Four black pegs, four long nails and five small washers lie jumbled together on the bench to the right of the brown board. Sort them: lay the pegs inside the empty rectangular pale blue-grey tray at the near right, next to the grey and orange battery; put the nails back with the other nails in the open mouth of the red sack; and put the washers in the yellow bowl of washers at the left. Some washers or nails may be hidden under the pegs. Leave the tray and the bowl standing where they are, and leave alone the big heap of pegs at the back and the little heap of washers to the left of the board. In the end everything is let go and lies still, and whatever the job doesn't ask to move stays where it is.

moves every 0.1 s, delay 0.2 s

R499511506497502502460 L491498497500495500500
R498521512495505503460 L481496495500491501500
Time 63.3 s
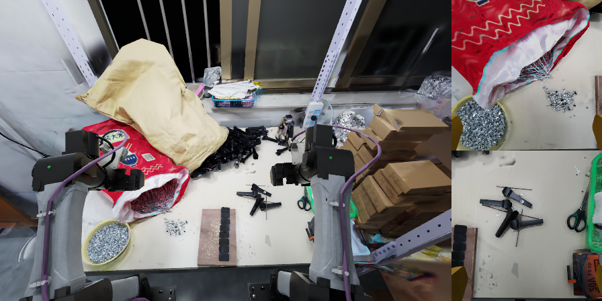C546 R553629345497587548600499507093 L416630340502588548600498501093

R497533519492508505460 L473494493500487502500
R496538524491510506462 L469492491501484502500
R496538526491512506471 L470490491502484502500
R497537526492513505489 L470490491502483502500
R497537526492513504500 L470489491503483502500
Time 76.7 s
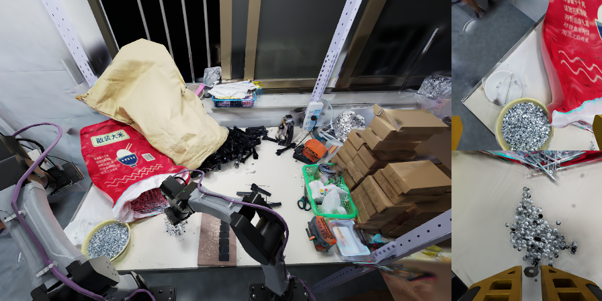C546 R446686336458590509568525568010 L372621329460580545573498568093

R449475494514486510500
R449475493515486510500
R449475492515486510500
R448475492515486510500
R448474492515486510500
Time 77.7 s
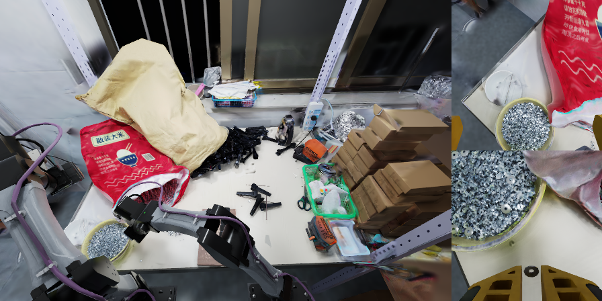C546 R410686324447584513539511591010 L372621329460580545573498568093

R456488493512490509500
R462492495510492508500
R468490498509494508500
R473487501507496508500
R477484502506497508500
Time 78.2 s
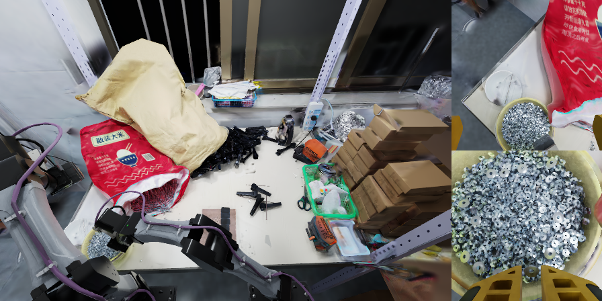C546 R396691318443581514527503596010 L372621329460580545573498568093

R479482503505498509500
R480482503505499508500
R482481503504499508500
R483482503504499508500
R484483503504499508500
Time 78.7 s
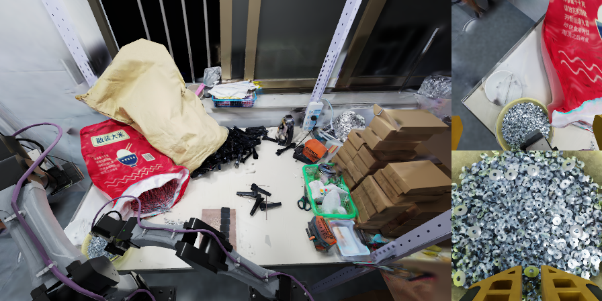C546 R392695317443581515525500597010 L372621329460580545573498568093

R485485503503499507500
R486485503503499507500
R488485503503499506500
R489486502503499505500
R490486502502499505500
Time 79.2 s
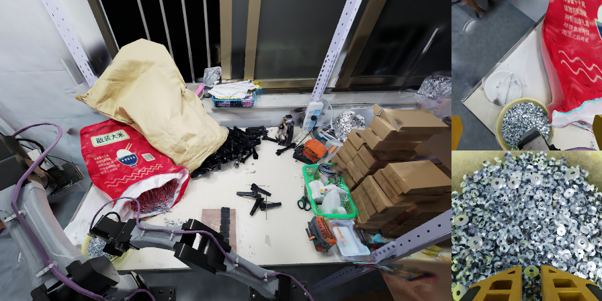C546 R390696317441579515525500597010 L372621329460580545573498568093

R490486502502499505500
R491486502502499504500
R491486502502499504500
R493486501502499504500
R495487501502499503500
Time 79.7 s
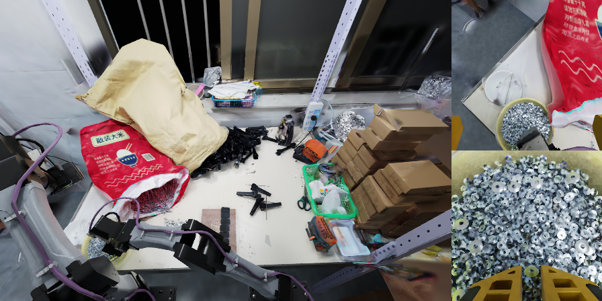C546 R389696317440578516525499597010 L372621329460580545573498568093

R496488501502499503500
R496488501501499503500
R497490502
R498491501
R498492501
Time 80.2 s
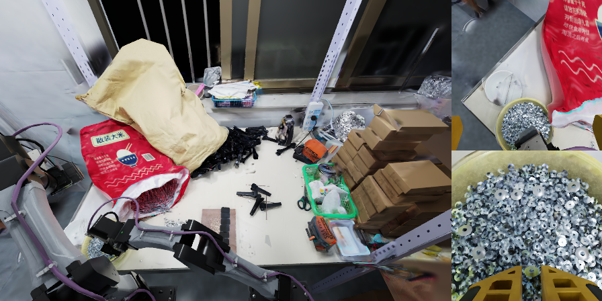C546 R388695317439577516524498597010 L372621329460580545573498568093

R499494501
R499494501
R500494501
R500494500
R500495500
R500495499
R500495499
R500496499
R500496499
R500496500
R500496499
R500496499
R500496499
R500497500
hold
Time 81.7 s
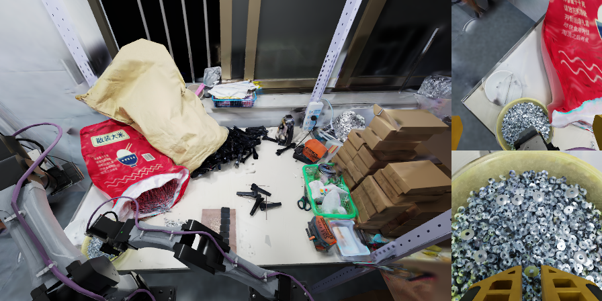C546 R387693317438576517524498597010 L372621329460580545573498568093

hold
hold
hold
R501501500500500500511
R501502500500500500511
R501502500500500500508
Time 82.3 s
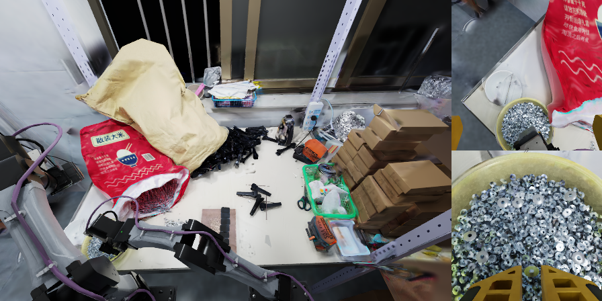C546 R387693317437576517524498597011 L372621329460580545573498568093

R501502500
R501502500
R502503500
R508493501
R514482502
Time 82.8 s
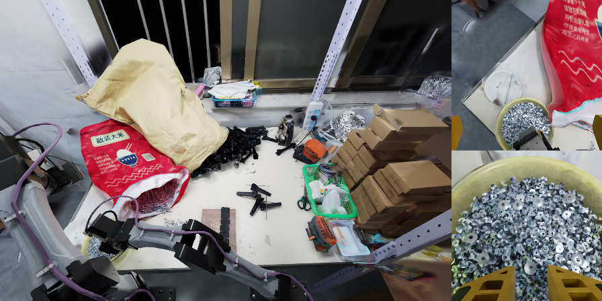C546 R387692318437576517524498597019 L372621329460580545573498568093

R529469506498502499500
R541461510496504498500
R549472514493507496500
R551488516490509494500
R551508513488510491500
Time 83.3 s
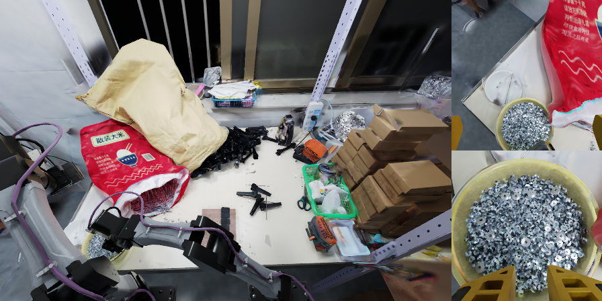C546 R393684317437576517524498597019 L372621329460580545573498568093

R552521509486511489500
R552522507485511489500
R552517507485511490500
R550510508486512492500
R550508508486512492500
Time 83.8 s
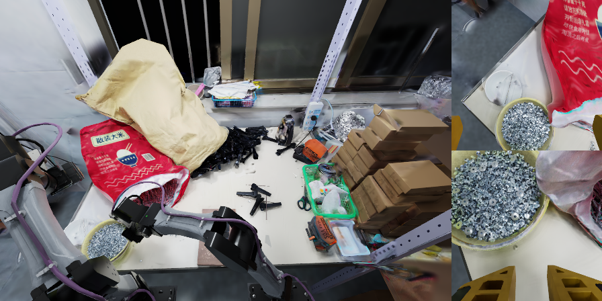C546 R414679323442580518537507593019 L372621329460580545573498568093

R551510506486512491500
R552513505486512490500
R553515505485512490500
R553515504485512490500
R554514504486513490500
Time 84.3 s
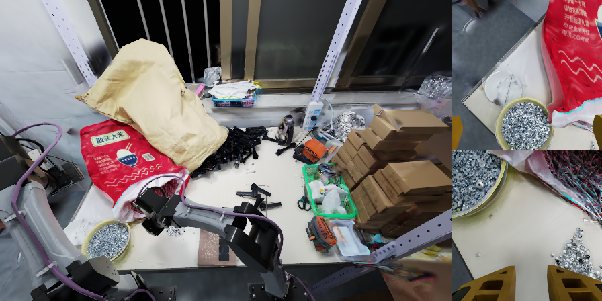C546 R432678328448584517551515585019 L372621329460580545573498568093

R554514503486513490500
R554513502486513489500
R553514502486513489500
R554514502485513489500
R555515501485513489500
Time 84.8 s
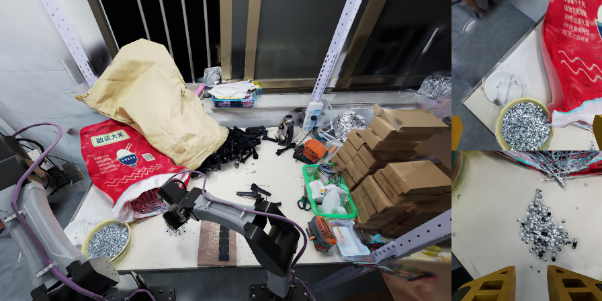C546 R450679332455588516565520574019 L372621329460580545573498568093

R556515500485513489500
R556514499485513489500
R555514497485512489500
R555513497485512489500
R555513496485513489500
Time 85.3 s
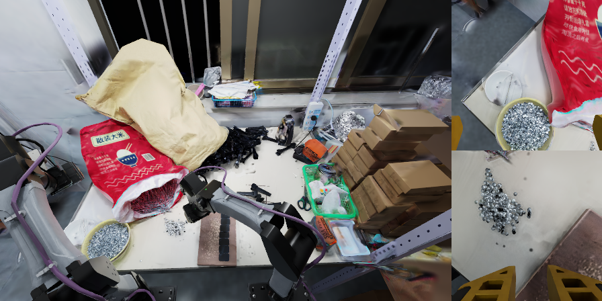C546 R467679337462591515576521561019 L372621329460580545573498568093

R555513495485513489500
R555513494485512489500
R555513494485512489500
R554513493485512489500
R554512492485512489500
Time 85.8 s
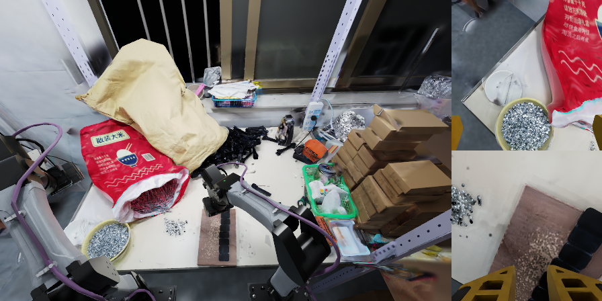C546 R488680342472595514588520543019 L372621329460580545573498568093

R555512492486511489500
R555511492486511489500
R555511492486511489500
R555511492486511489500
R555510491486511488500
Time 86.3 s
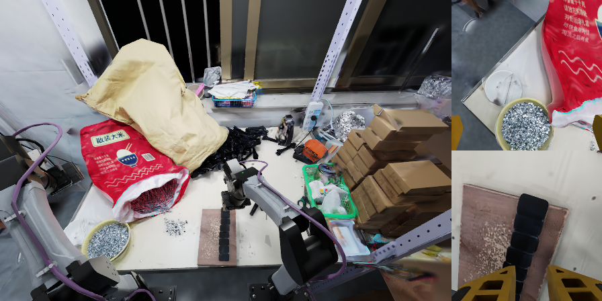C546 R506681345479597511595518524019 L372621329460580545573498568093

R555510492487511488500
R555510492487511488500
R554509493487511488500
R551511494487510488500
R546512494487509489500
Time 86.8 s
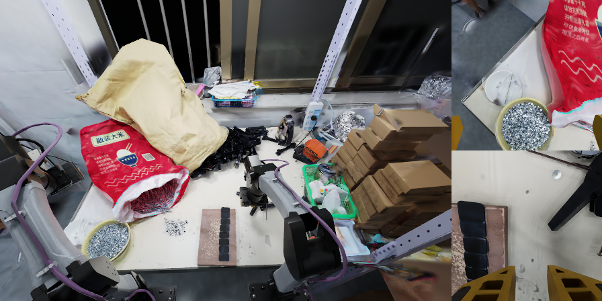C546 R525682348487599510599513506019 L372621329460580545573498568093

R537512493487507491500
R530514493487505492500
R525515492488504493500
R522516491488503494500
R519515491489503494500
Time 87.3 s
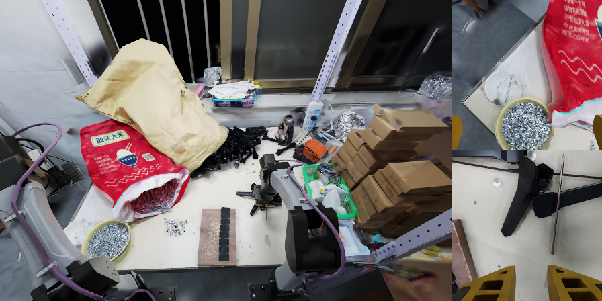C546 R539683350495600508600506493019 L372621329460580545573498568093

R514517491489502495500
R510519491489500496500
R509521490490500496500
R509520489490500497500
R508521488490500497500
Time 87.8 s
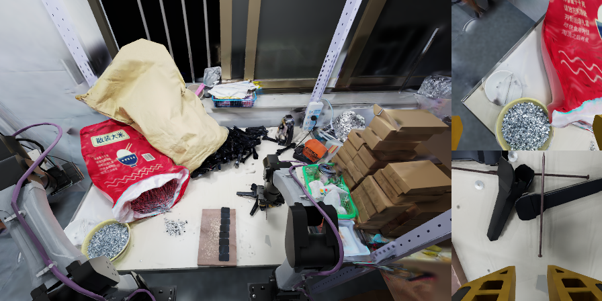C546 R542685350497600506599504490019 L372621329460580545573498568093

R508521489490500497500
R507520489489500497500
R507519488489500497500
R507517488489500497500
R507516487489501497500
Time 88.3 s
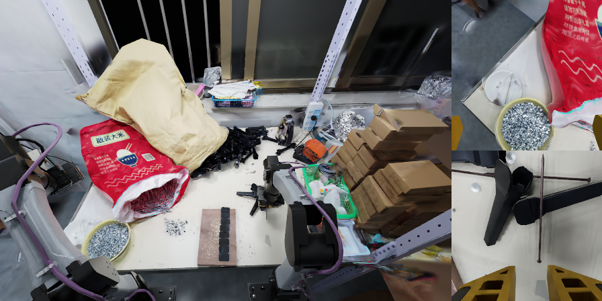C546 R542687350497600507599504490019 L372621329460580545573498568093

R507516487489501497500
R507516487489501497500
R506513488491500497500
R505508489493500498500
R503503491495500498500
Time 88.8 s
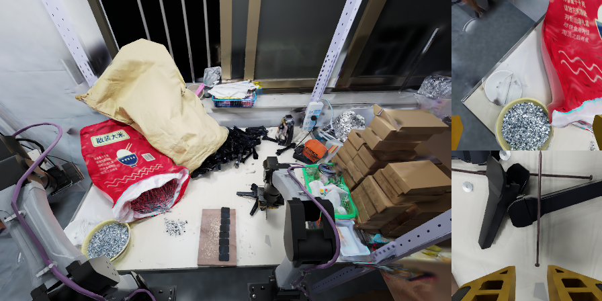C546 R543690350498600503599502490019 L372621329460580545573498568093

R501501492496500499500
R500501494497500500500
R500500496
R499500498
hold
